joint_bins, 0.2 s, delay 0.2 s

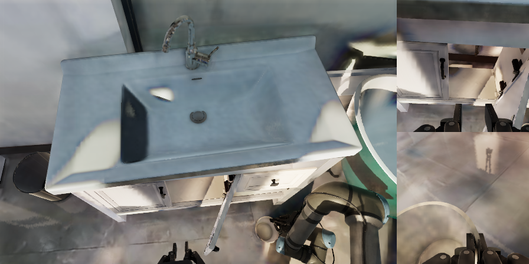R joints -118 -190 -108 40 136 -59, 359 -449 -711, 49 57 -66, 64 -75 -17, 7. L joints -141 -60 -139 -36 120 -43, 235 39 -22, 72 -8 -69, -3 -100 9, 29. Camera 177 4 762, 47 -7 -88, -14 -99 1

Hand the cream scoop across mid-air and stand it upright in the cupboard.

127 133 122 128 128 127 0 132 130 129 128 125 132 86
